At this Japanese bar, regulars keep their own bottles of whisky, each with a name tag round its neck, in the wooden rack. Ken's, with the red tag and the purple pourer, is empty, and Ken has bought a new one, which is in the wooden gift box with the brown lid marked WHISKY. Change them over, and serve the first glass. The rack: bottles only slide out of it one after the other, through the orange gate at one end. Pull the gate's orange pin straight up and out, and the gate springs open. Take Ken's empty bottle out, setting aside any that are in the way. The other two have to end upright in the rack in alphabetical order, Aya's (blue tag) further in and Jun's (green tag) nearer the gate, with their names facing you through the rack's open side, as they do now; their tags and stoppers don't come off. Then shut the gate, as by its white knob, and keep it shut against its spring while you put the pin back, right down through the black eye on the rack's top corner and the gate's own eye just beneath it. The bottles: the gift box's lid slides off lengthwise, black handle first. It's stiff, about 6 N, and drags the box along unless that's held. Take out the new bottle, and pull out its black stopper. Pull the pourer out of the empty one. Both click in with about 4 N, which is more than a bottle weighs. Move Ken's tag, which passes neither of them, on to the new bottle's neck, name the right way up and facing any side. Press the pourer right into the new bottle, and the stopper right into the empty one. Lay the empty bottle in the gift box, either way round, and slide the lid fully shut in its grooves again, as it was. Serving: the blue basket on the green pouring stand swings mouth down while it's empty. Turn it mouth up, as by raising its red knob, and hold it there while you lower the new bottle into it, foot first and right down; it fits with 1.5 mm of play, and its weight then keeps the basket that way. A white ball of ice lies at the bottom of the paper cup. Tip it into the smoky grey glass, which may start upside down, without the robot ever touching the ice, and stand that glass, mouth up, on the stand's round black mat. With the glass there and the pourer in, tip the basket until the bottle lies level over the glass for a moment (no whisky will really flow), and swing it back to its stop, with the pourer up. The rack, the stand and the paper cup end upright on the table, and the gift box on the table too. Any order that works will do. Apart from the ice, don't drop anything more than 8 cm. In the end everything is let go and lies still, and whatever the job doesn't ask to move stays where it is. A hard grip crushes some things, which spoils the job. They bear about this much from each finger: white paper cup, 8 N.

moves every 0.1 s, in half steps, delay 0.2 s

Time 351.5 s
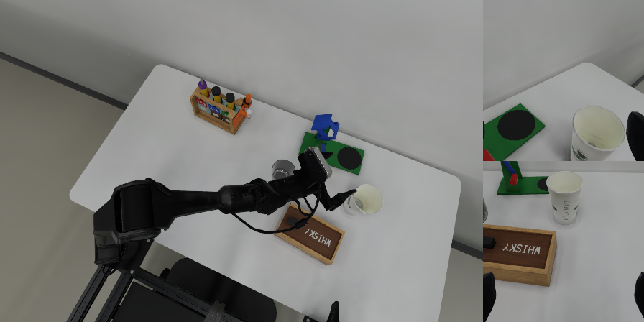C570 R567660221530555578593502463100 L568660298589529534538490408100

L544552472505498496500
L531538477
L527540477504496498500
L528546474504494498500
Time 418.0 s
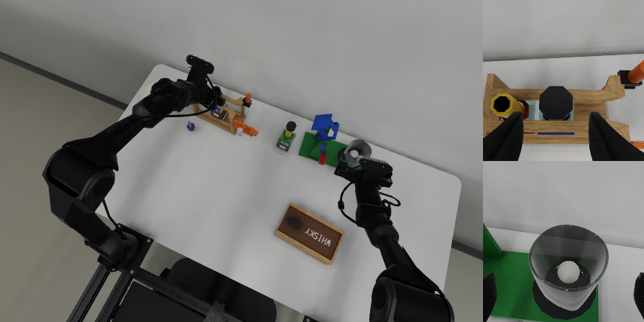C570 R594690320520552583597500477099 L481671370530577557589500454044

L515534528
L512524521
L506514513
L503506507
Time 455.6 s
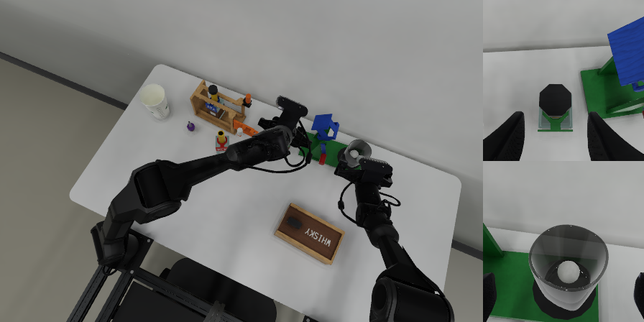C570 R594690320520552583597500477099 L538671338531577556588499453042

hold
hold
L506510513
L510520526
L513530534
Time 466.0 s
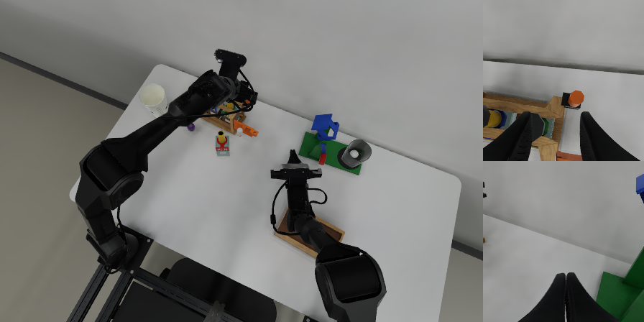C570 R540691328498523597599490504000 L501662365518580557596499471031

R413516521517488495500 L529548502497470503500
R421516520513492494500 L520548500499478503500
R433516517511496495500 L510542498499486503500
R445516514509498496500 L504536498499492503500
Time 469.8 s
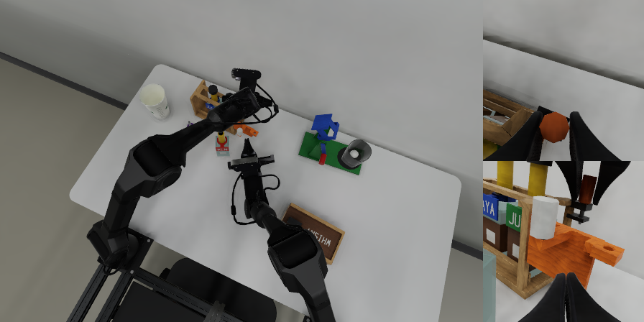C570 R507697342488507599598484513000 L508684370506582557599501489016

R520510535497484497500 L499480503
R517508538497472497500 L499468503
R513506544497462497500 L500460500
R513506549497458497500 L501456497
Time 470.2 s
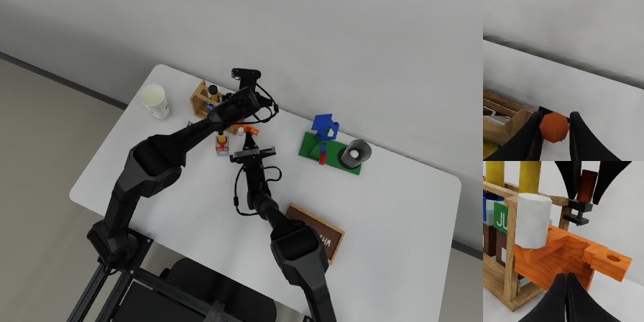C570 R510698349479507598596482521000 L508682371505581558599501490016

R504506549495456498500 L501466497
R495506548495456498500 L500478496
R494506531495470498500 L500486496
R491508524494472496500 L499490494
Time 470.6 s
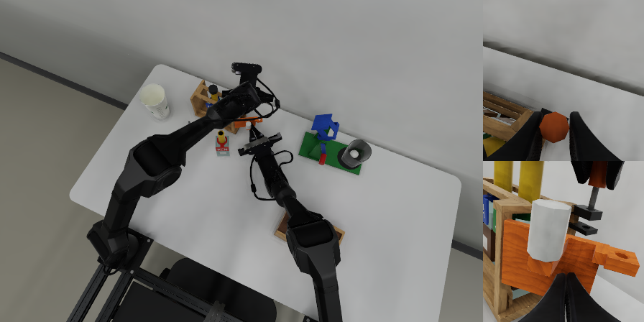C570 R510698358457506590588483543000 L508678371505581558599501490016

R489508525494472496500 L499490494
R489508520495476498500 L499492494
R489508516494478496500 L500494496
R489508516494482496500 L500498496
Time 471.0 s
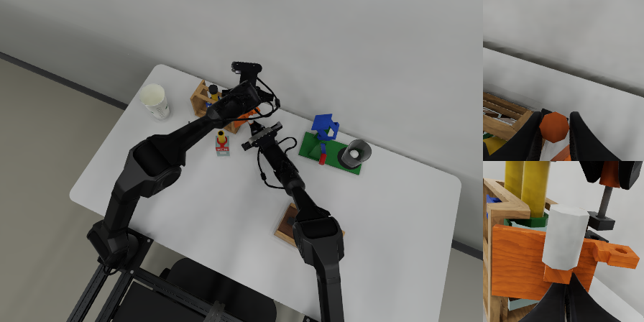C570 R508698361445507583582483555000 L508677371506581559599500490016

R491508515495484498500 L500504496
R492508512495488498500 L500506496
R491510510495490498500 L498504496
R491510509495492498500 L499504498
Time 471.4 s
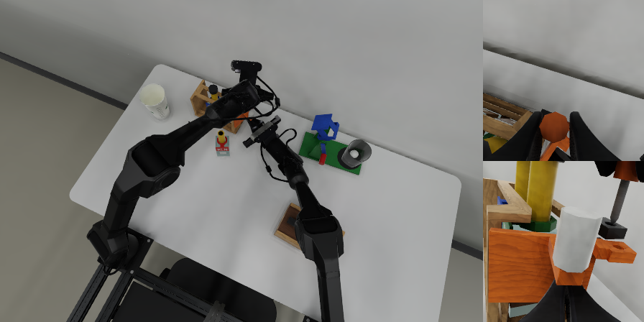C570 R506698363437507577576482563000 L508676371506581559599500490016

R488510508494494496500
R492510506494496496500
R495510504
R499510503
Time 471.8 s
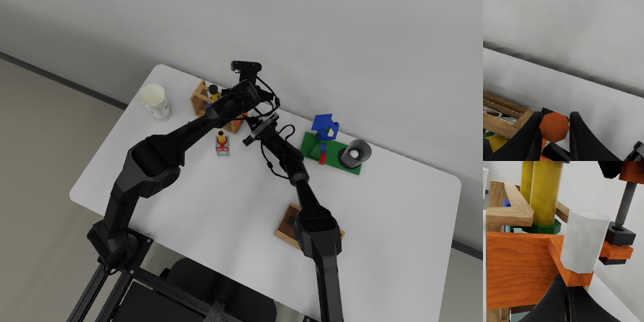C570 R505698365433507574573483567000 L508676371506581558599500490016

R498510501
R498508501
R498508501
R498508501
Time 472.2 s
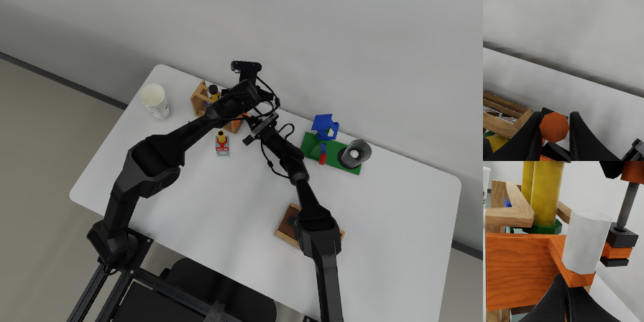C570 R505698365433508574572483567000 L508677371506581558599500490016

R498506501
R497504499
hold
hold
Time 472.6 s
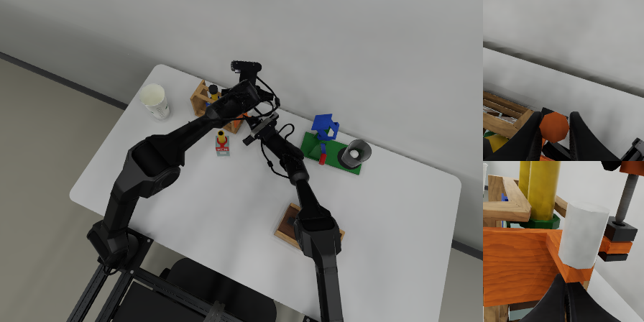C570 R505699365434509574573483567000 L508677371506581558599500490016

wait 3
L500504500
L502508499
L502510499
L502514499
L503518501
L503518501
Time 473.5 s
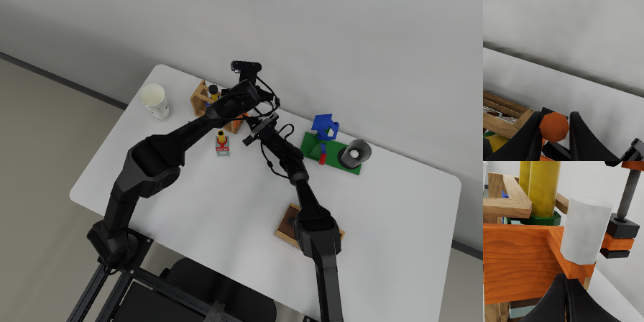C570 R505700365434510574573484567000 L508677371506581558599500490016

L503518503
L502520504
L502524504
L502528504
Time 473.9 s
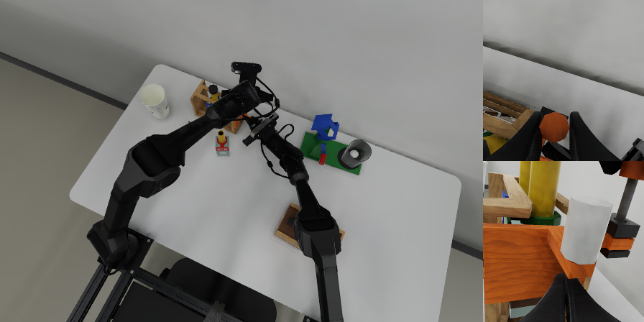C570 R505700365434510574573484567000 L508678371506581558599500490016

L501526502
L501526502
L501526502
L501526502
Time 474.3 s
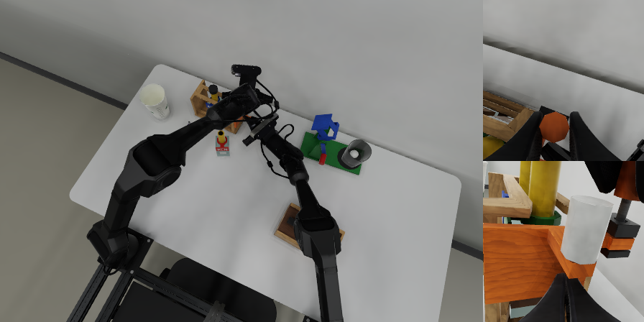C570 R505700365434510574573484567000 L508681371506581558599500490016

L501522502
L501516502
L501512502
L501510502
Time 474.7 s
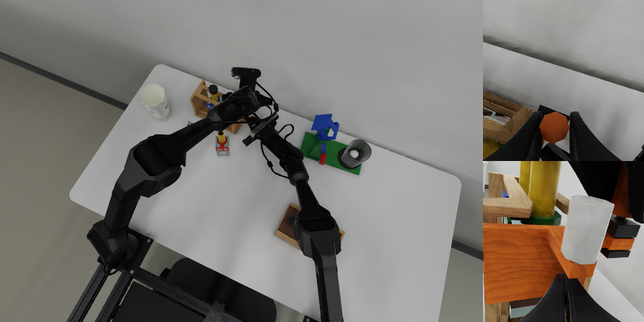C570 R505700365434510574573484567000 L508683371506581558599500490016

L501510502
L501510502
L501508502
L501504502
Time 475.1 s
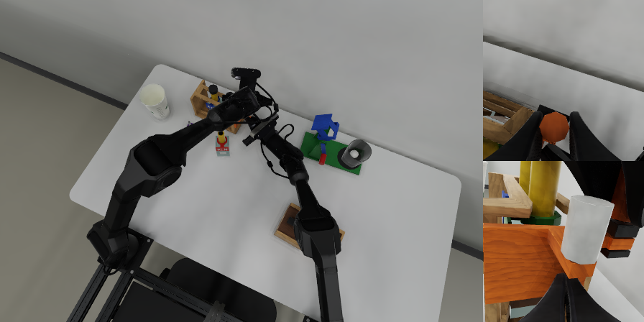C570 R505700365434510574573484567000 L508684371506581558599500490016

L502504499
L502504499
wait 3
R509498491
R519498483
R536496469503502501500
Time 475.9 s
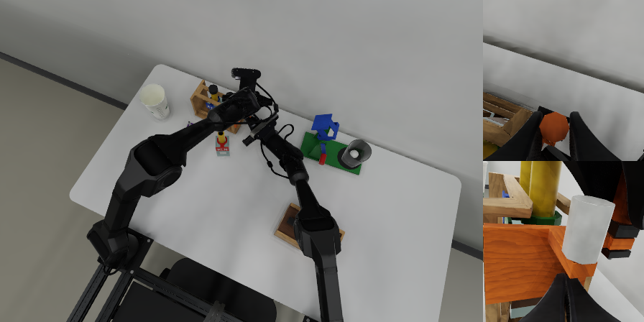C570 R504700363433511574572484568000 L508684371506581558599500490016

R557488461505504502500
R575472458505516506524 L500502500500500500515
R592462461502528510524 L500502500500500500515
R580464478502526510515 L500502500500500500511
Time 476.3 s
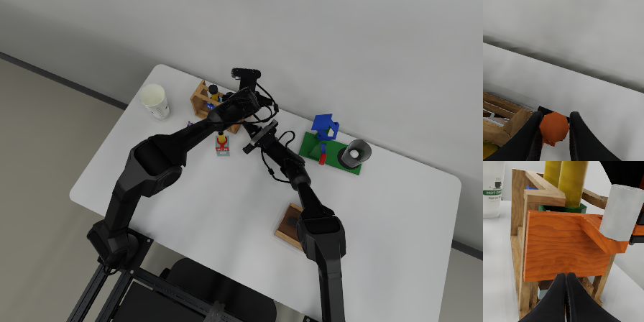C570 R507701356432512573571485569008 L508684371506581558599500490019

R573464487500534509500 L497496499
R573468487495540509500 L497496499
R580472484487544506500 L495470485
R578476483480544504500 L493444470
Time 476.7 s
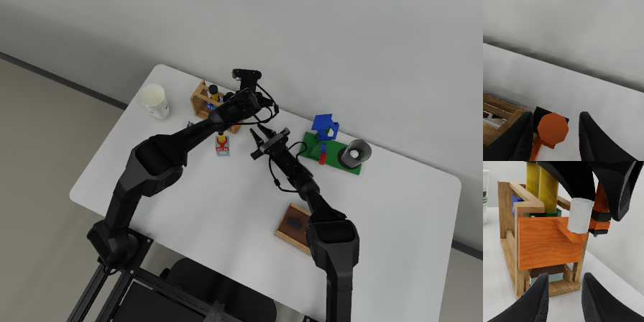C570 R517695350447511584584491554023 L508685371506581558599500490030

R561486488483532501500 L494446472
R556494484476528500500 L498454481
R558498474469528499500 L500472489
R559498461461530500500 L508470468496512502511
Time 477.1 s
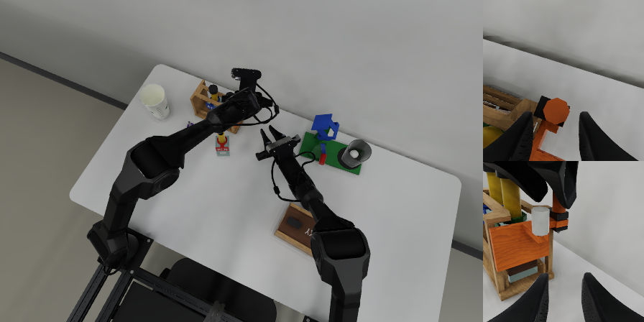C570 R524691346461520590591497541023 L508680369506581559599501490030

R558498454457530502500 L516460443494522505511
R554500445456528504500 L528466426491534509505
R553502437454528505500 L536480423491542509500
R551504427454528505500 L536494423491546509500
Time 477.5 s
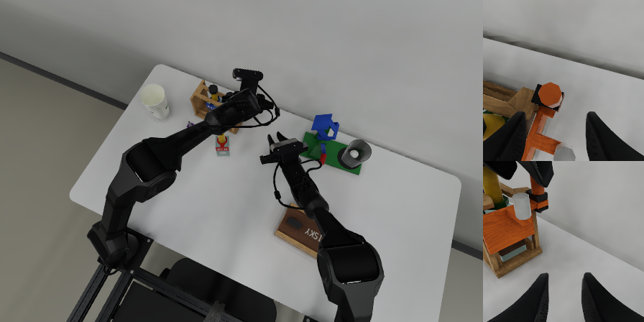C570 R530690339472537588596503529023 L510677363509583556598503481040

R550506421452528506500 L537498425491548509500
R539508445467520504500 L527492448495534504500
R538508442469520505500 L528488450498532501500
R540508432469520503500 L528488446498534501500
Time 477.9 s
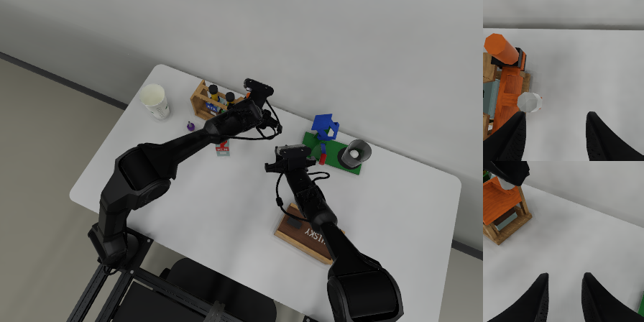C570 R535689327481557580598510516023 L515679351515587547590508457040

R536508438471520504500 L525486452497530499500
R537506435471522504500 L526486449497532499500
R537506426469522503500 L526486445497534499500
R538508428470522502500 L525486447497532499500
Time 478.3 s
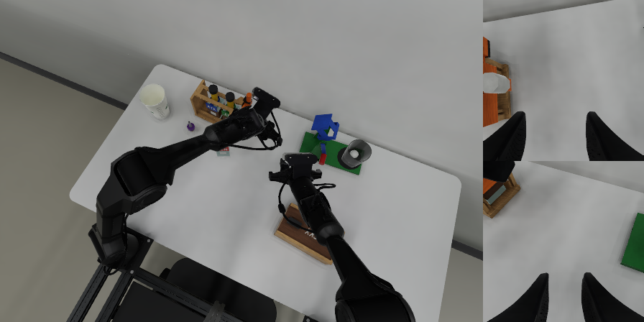C570 R539689315487569571599513505023 L518681343520589542581509442040

R538508424470522502500 L524488446499534498500
R539508419470522500500 L523488444499534498500
R538508418470520500500 L523488444499534498500
R536508414470522500500 L523486444499532498500
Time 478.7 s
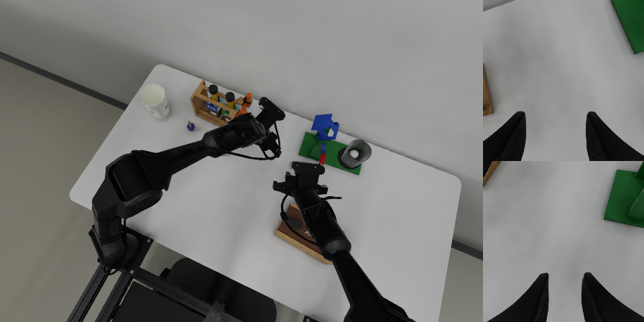C570 R542688302493579561599513493023 L521682334525590536569509428040

R537508411470524502500 L523486444499532498500
R538510409469524503500 L523486444499534498500
R546512412468524501500 L523488444499534498500
R551514414468524501500 L523488444499534498500
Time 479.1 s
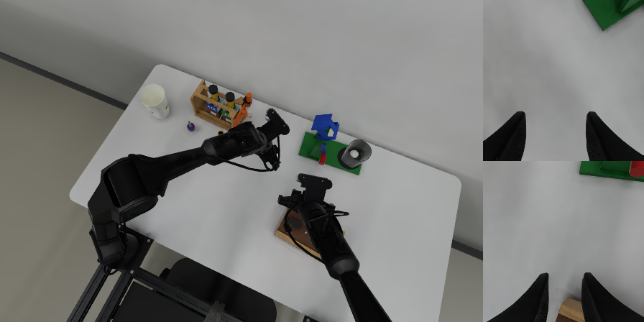C570 R546688288499587549598512482023 L523683326529591529555509417040

R557516416468524501500 L523490444500534500500
R565518421469524503500 L523490444500534500500
R571520424469522503500 L525490443500534500500
R570520427468520506500 L523490444500534500500
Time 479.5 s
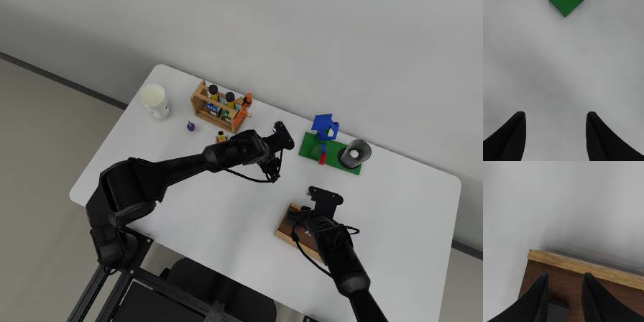C570 R554689275503594535595509469023 L526684317531592523539510408040

R571522429469518509500 L525492443498534501500
R572520431472516515500 L525494443498534501500
R571520433472516517500 L522496442497532503500
R563516435475514522500 L525502434496538506500
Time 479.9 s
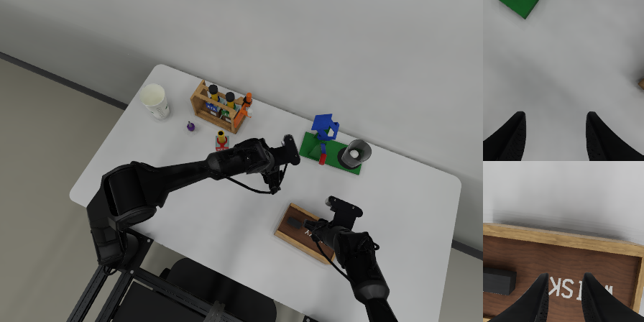C570 R565692265500598521591508459023 L530685309534593517521510403040

R554514434478514525500 L530508425495542509500
R534510452484510518500 L534512419495546509500
R516508471490504511500 L535512417496548511500
R504506485494502507500 L533512416494550511500
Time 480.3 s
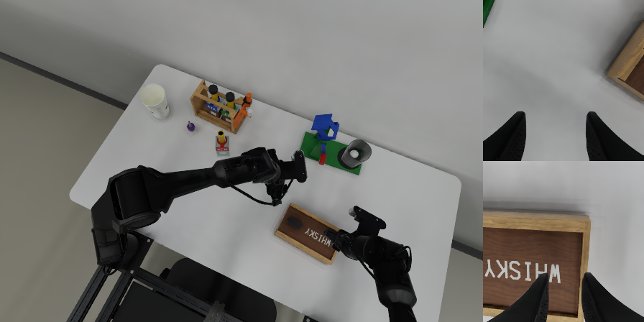C570 R573693258492599513587513452023 L534687299532594509502509400040

R501506488495502504500 L529510417494548511500
R504506489495504504500 L520504441494534507500
R504506489495504504500 L516502447495528504500
R503504492495502504500 L513500450495526504500
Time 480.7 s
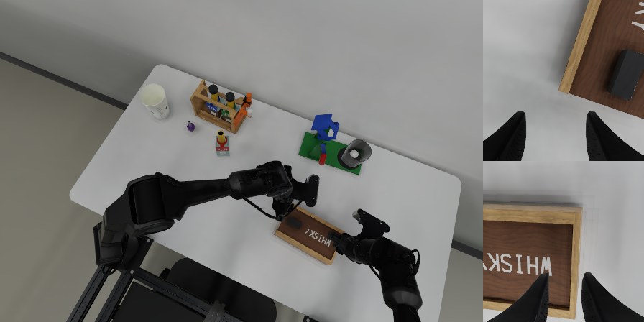C570 R573693257491599513587514453023 L539691287526596500476506403040

R499504494 L513500450495526504500
R500504496 L512500453495524502500
L511498460495520502500
L510496467495516502500
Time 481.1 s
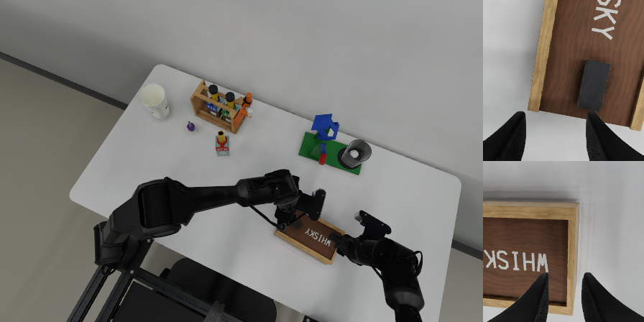C570 R573693256489599511586515452023 L541693280523597495463504407040

L507494471495514502500
L505494472495514502500
L505494472496514500500
L505494472496514500500
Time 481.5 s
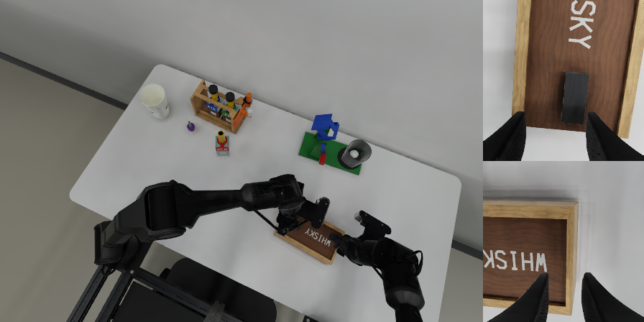C570 R573693256489599511586515452023 L542694277521597492457502410040

L505492476496512500500
L503492481496508500500
L502490486
L503490488
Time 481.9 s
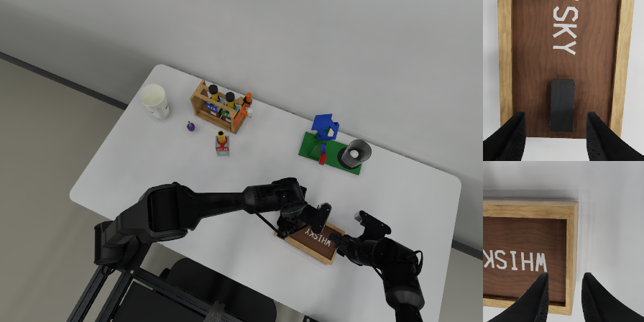C570 R573693256489599511586515452023 L542694275521597491453502412040

L504490489
L504490489
L502490490
L499494494
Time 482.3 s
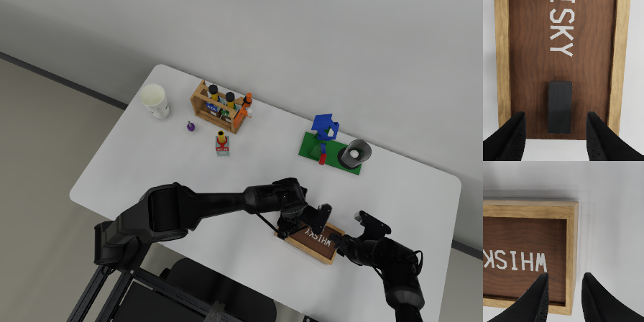C570 R573693256489599511586515452023 L542694274521597490452501412040

L499496498
hold
hold
hold
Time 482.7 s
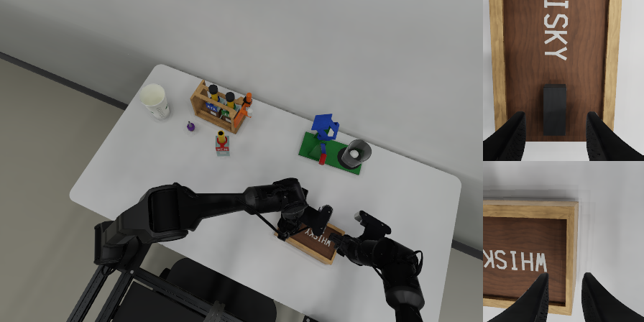C570 R573694255489599510586515452023 L542693274520597489452500413040

R500518500 L504512500
R500534500 L508526499
R500538500500502500500 L510536498
R502532505 L511544495
R503524507 L507534497
R503522507 L504522498
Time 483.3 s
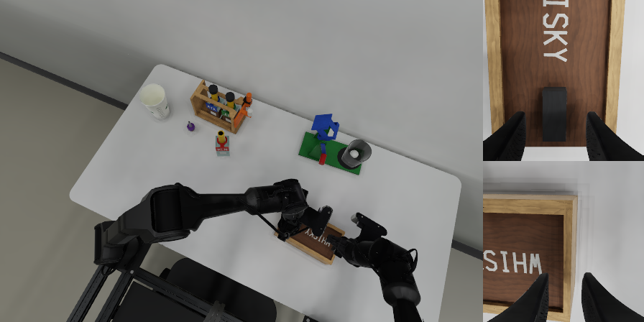C570 R572699254488599508586515451023 L543697273520597489451500413040

R503514507 L502514499
R503508507 L502510499
R502502505 L502510499500500500460
R502502505 L500510500500500500460
